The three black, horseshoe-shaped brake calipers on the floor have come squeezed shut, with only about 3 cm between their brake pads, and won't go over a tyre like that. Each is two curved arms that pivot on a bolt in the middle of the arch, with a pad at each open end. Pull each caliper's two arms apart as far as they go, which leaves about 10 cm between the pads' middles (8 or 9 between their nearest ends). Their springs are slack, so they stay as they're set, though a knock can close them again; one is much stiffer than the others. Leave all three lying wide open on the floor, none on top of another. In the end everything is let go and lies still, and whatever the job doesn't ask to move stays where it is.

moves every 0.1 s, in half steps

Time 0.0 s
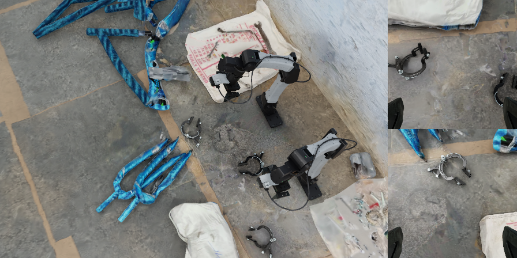C564 R530994538456588481464502593098 L577996420458589485463498593098

L494526483503512493460
L489552463504524484460
L479596434507544473460
L471628417510562465460
L465642409507576462460
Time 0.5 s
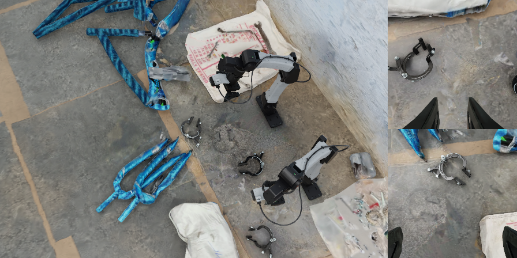C564 R530994538456588481464502593098 L575999408472596495478498598022

L464642408502584462471
L465634409497586464486
L467622399490586466500
L477594411485572473500
L487572426486560477500
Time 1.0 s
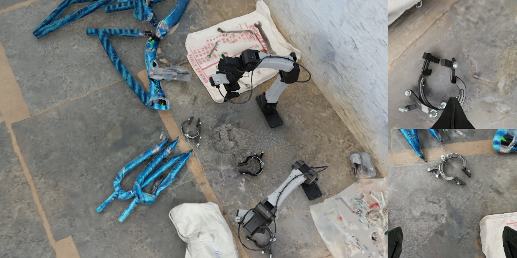C564 R530994538456588481464502593098 L567999391497600505524496597000

L498532456489538485500
L501506475492524493500
L504494489497512497500
L506494496499508497500
L505494498
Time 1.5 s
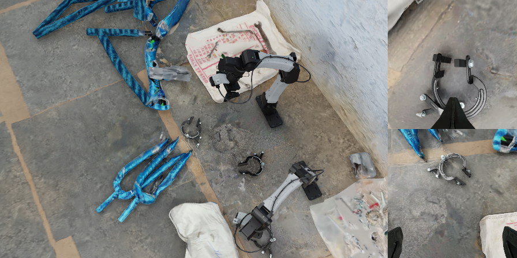C564 R530994538456588481464502593098 L567999387501600500536499593000

L505494498
L504494500
L506496502
L505500504
L505502504
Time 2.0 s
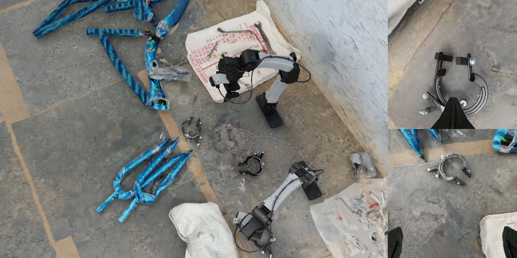C564 R530994538456588481464502593098 L567999386501600500538500593000

L503502503
hold
hold
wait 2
L496534499
L494566498
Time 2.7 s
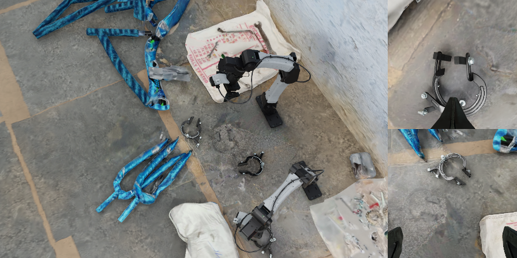C564 R530994538456588481464502593098 L567999386501600500538499593000

L496596499
L494610498
L490594492
L486576488495498507500
L486552488493498506500
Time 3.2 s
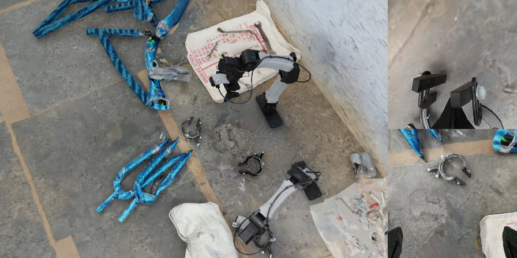C564 R530994538456588481464502593098 L568999387504600502537496593000

L488542491496498505500
L493532495
L495530502
L497524507501502503528
L496518509501504503528
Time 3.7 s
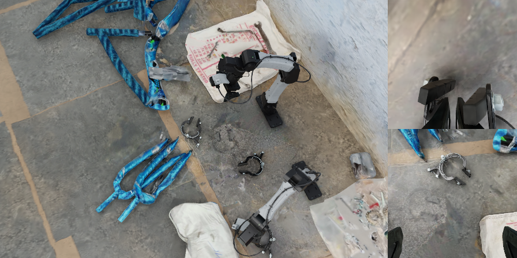C564 R530994538456588481464502593098 L568999385503600500537499593018

L497514512501504503540
L499514513501506503528
L496514505499506504534
L492510499495508507520
L487508495494508509522
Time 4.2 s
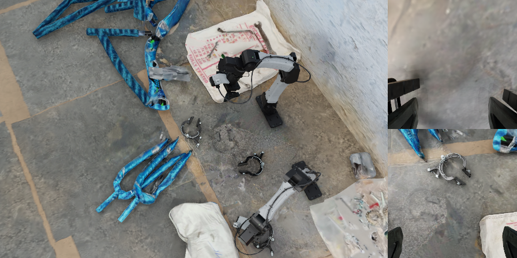C564 R530994538456588481464502593098 L570999388506600504539494592072

L489508496494508510514
L489506496492508510519
L490506498494508509513
L488506497494506509512
L488504497494506509512
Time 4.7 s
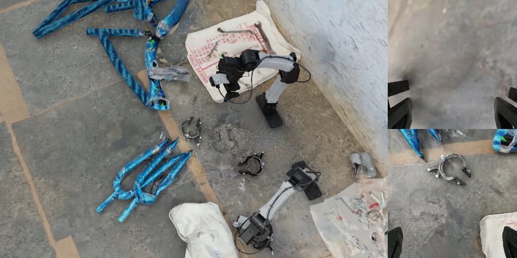C564 R530994538456588481464502593098 L570999388505600504541495591081

L488504497494506509512
L488504497494506509512
L488504497495506507512
L488504497495506507512
L488504497495506507512
L491504496495504507512
L491502496495504507460
L491500496495504507460
L492468499496504505460
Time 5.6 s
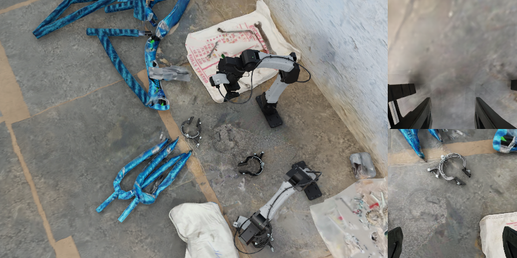C564 R530994538456588481464502593098 L569999387503600501543498590040

L495434502499502504460
L496384516499492502465
L497340525499482504488
L498348575499472502500
L503378626503468499500
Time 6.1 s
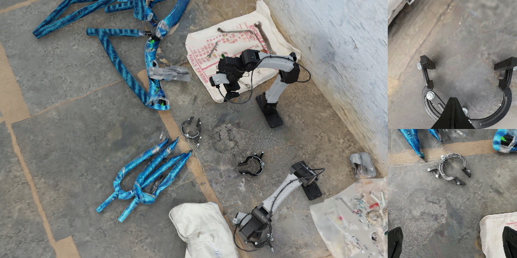C564 R530994538456588481464502593098 L566999389499600497538503592000

L507436671509466495500
L512478681509462493500
L510502674509456493500
L504504663505452498500
L493498657501452503500
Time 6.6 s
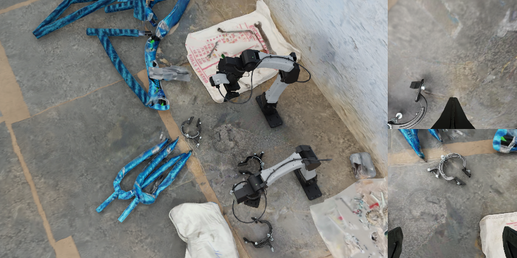C564 R530994538456588481464502593098 L566999425504600501526498597000

L490496655499450504500
L488496655500450506500
L490500653500448504500
L493502648500448504500
L493500642500448504500
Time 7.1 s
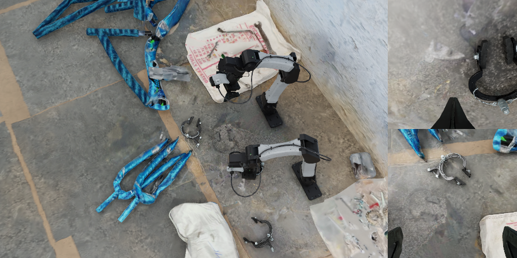C564 R530994538456588481464502593098 L563999457503600499509501600000

L495500614501452503500
L497502589502456501500
L496502548503466499500
L494498521500474500500
L493492508501482503500
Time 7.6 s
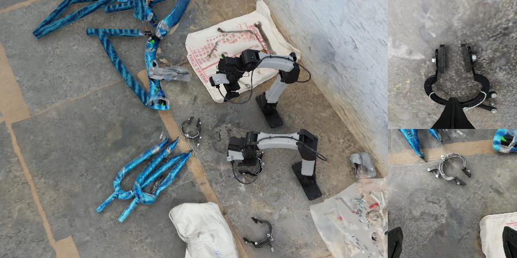C564 R530994538456588481464502593098 L563999471503600500495501600000

L491492505499486502500
L492492503499490502500
L495492502499492502500
L497494501
hold
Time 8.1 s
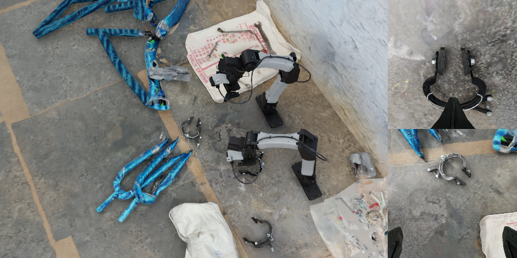C564 R530994538456588481464502593098 L562999471501600500489500599000

hold
hold
L504500500
L504500500
hold
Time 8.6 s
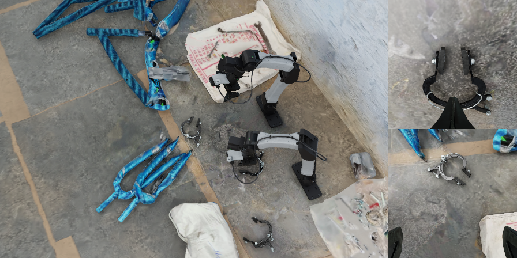C564 R530994538456588481464502593098 L562999471501600500488500599000

hold
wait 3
L502526501
L504556501
L506582502
L506588500
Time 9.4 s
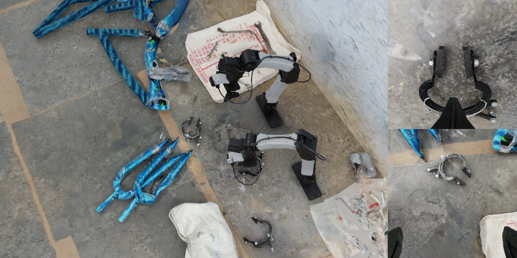C564 R530994538456588481464502593098 L564999472504600499489501599000

L497574503
L490558503501500507500
L488550502501500507500
L493548501
L496546500
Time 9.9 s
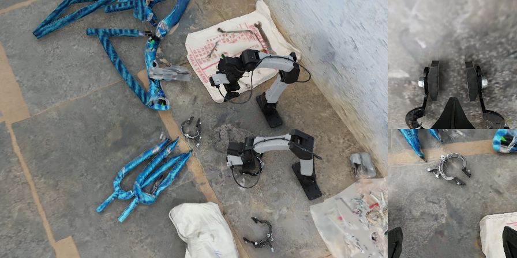C564 R530994538456588481464502593098 L563999472503600500489501599000

L500542500
L501538498
L503534499
L503532499
L504530500
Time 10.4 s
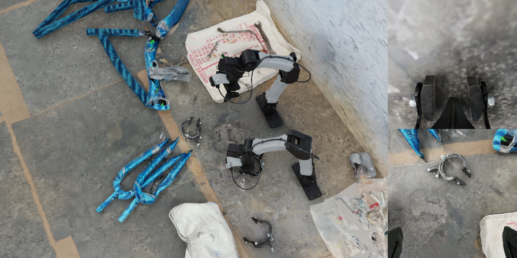C564 R530994538456588481464502593098 L562999472502600500489500599000

L505528498500500500514
L508528497501500498512
L510526497501500498531
L510528502503500499522
L512528503503500497533
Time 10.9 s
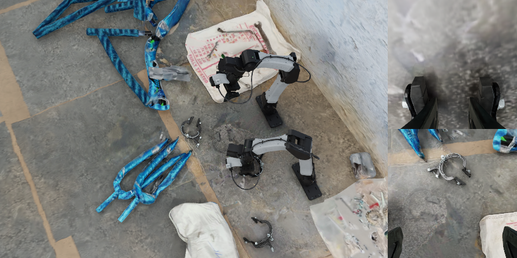C564 R530994538456588481464502593098 L562999471501600498489502599037

L514528503503500497522
L514530503503500497528
L516530504504500495519
L517530505504500495525
L518532503504500495516
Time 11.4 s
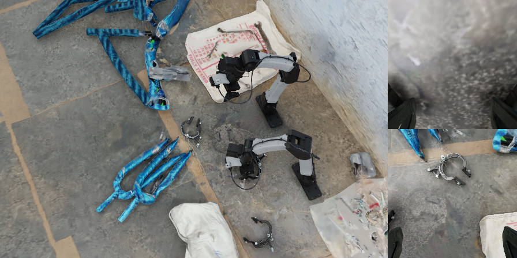C564 R530994538456588481464502593098 L561999472499600499489501599073

L520530499502500494510
L522530498500500494510
L522530498500500494510
L522530498500500494510
L522530498500500494510
L522528498500500494510
L522528498500500494510
L522528498500500494510
L522528498500500494510
L522526498500500494510
L522526498500500494510
L522526498500500494510
R486524497502490494460 L522516498500500494478
R472546495505480487460 L522508498500500494478
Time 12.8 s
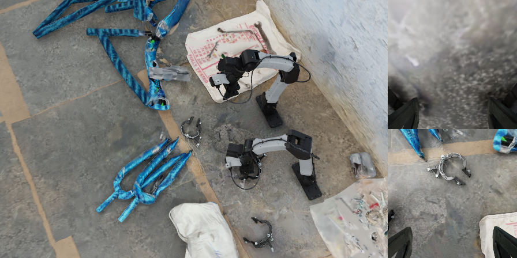C564 R530995538457588481462501593069 L561999472499600500489500599061

R446588489511462478460 L520484497500500494485
R429616484516448472460 L519460495
R419630481518438471460 L517416496
R419628481521434474470 L505378498
R421624481522432478485 L505352498503500503540
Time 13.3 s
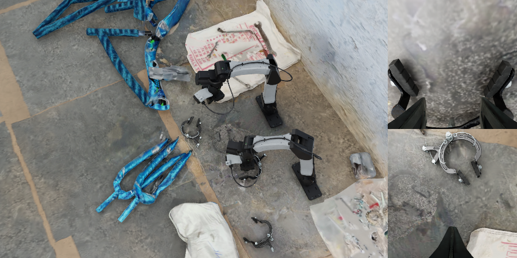C564 R516999536484597483437503578000 L561999472501600500489500599063

R421616483525430482500 L514348497502500501540
R420606485527432487500 L526380493500500496526
R422602484528432490500 L533410492499500491506
R440584489525442491500 L534450490497500490500
R453566494522452494500 L529474492499500493500
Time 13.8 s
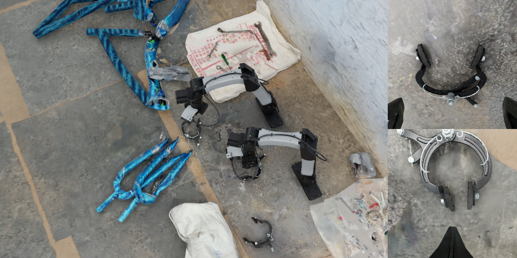C564 R501999533499600495413502549000 L561999472501600500489500599097

R475534499514468497500 L522486494
R489510500509482499500 L513488494
R498498499505490498500 L508488497
R501498496503494497500 L506488496
R504500495501494496500 L505488498
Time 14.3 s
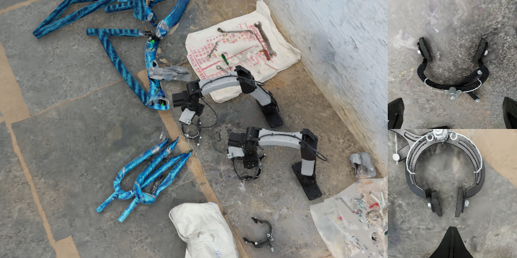C564 R497999534498600500409498541000 L563999472503600499489501599097

R509504495502496494500 L503490497
R509504495500496494500 L503496499
R510504497500498494500 L503504499
R508502501 L502506501
R506500500 L502506501
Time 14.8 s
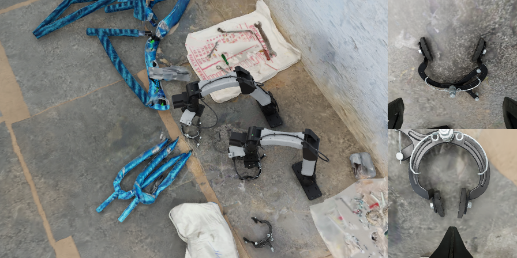C564 R498999533500600500408500539000 L563999472501600500489500599097

L502506501
L501504498
L500504500
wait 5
R501528503
R503556503500498500500
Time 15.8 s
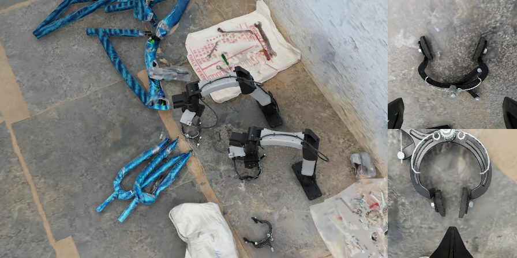C564 R499999533501600501408501539000 L563999472502600500489500599097

R503582503
R499584504
R488568502500498506500
R487560501499498508500
R488554502499498508500
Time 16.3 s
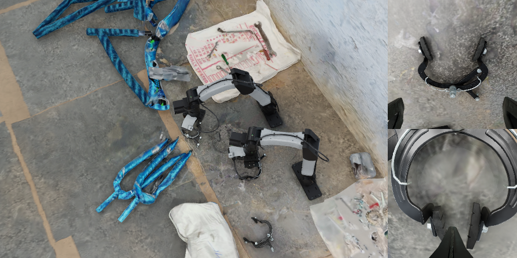C564 R500999534503600501408502538000 L563999472502600500489500599097

R491550501
R493542501
R495538502
R497536503
R499534504
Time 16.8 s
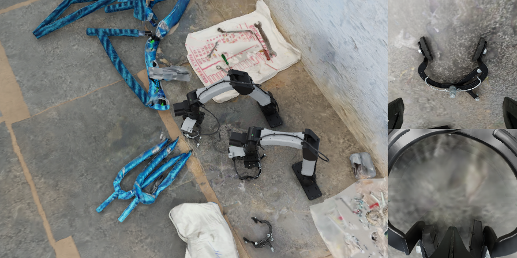C564 R499999534501600500407500538000 L563999472502600500489500599097

R500532504
R503530503
R503526503500500500514
R503526503500500500512
R504524501500500500531
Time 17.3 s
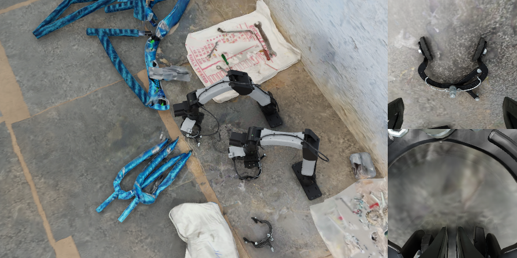C564 R498999533499600500407499538012 L563999472502600500489500599097

R509524499500500496522
R511526500500500496532
R515526500500500494521
R515526500500500494525
R516528498501500492515
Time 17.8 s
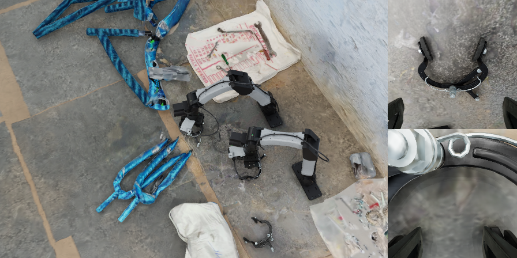C564 R497999533497600500407497537059 L563999472502600500489500599097

R516528498501500492521
R516528498501500492514
R516530498501500492508
R516530498501500492508
R516530498501502492508
R516530498501502492508
R516530498501500492508
R516530498501500492508
R516532498501500492508
R516532498501500492508
R516532498501500492508
R516532498501500492508
R516532498501500492508
R516532498501500492508
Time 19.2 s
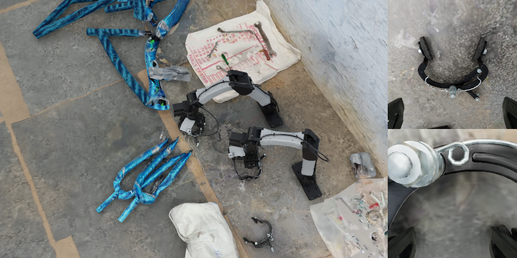C564 R497999533497600499407497537072 L563999472502600500489500599097

R516522498501500492478
R516512498501502492478
R513490499502502494485
R506464502
R504422501
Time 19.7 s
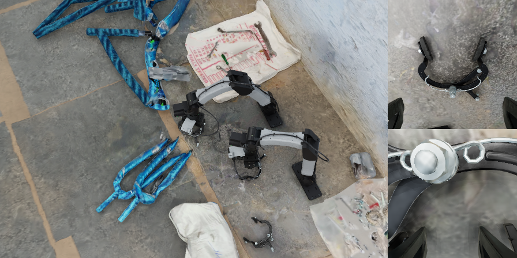C564 R498999532501600499407501537051 L563999472502600500489500599097

R504386501
R507362503503502499540
R516352504503502499540
R526370506503502497528
R531394508504502495508
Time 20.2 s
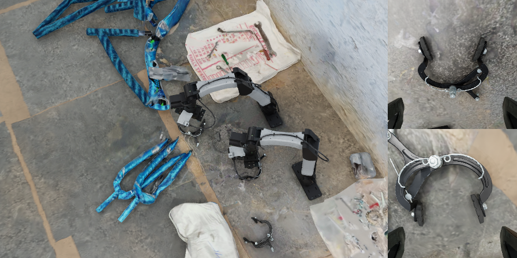C564 R494999532498600499407498537094 L563999472502600500489500599097

R535434510505502493500
R529460507504502495500
R524480505
R516482504
R511482504
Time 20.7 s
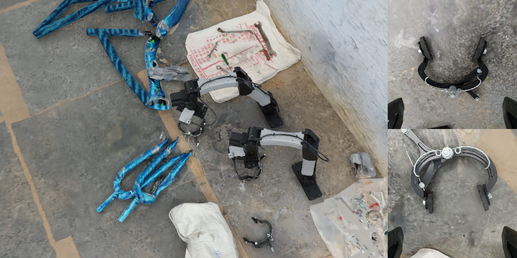C564 R497999532502600500407502537097 L563999472502600500489500599097

R509482504
R507482503
R506484502
R506490502
hold
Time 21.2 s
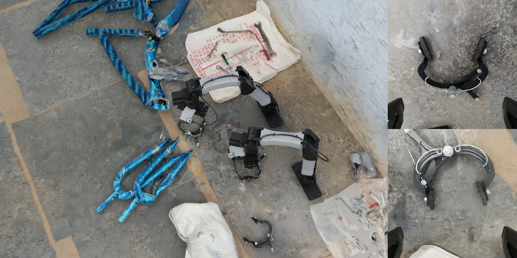C564 R498999532500600500407500538097 L563999472502600500489500599097

R501504503
R499506502
hold
hold
hold
hold
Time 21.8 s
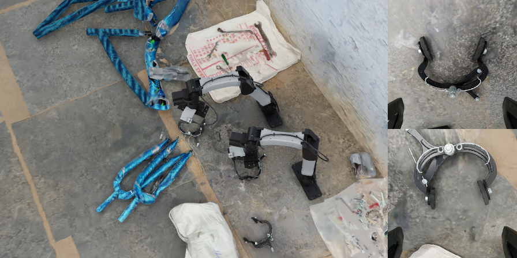C564 R499999533501600501407500538097 L563999472502600500489500599097

hold
hold
hold
hold
hold
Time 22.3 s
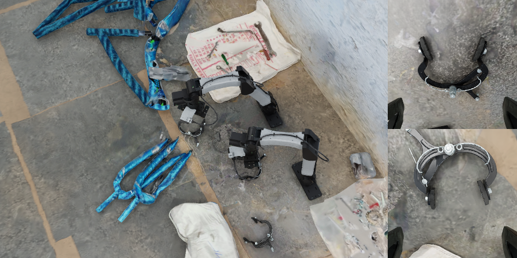C564 R499999533501600501407500538097 L563999472502600500489500599097

hold
hold
hold
hold
hold
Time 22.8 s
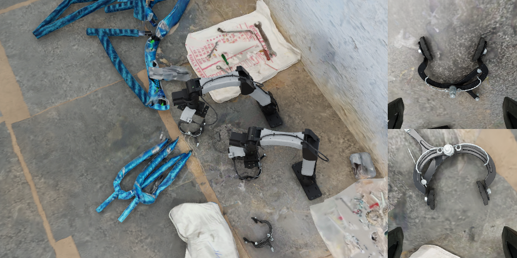C564 R498999533500600501407500538097 L563999472502600500489500599097

done
